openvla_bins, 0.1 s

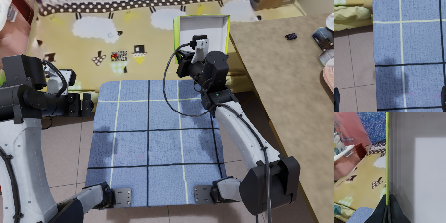R 40 -209 614, -55 -70 45, 81 -32 49, 3. L -295 -21 549, -3 -3 100, 100 0 3, 98. Camera 865, 2 -44 -90

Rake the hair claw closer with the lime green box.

143 113 121 135 118 144 2 128 128 128 128 128 128 255
